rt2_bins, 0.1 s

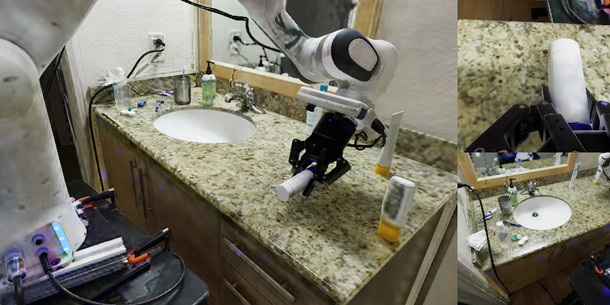R 397 -331 39, -65 10 -76, 12 99 3, 35. Camera -98 -579 373, 66 61 -43, 68 -73 2

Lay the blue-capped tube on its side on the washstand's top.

0 128 128 126 127 130 127 255
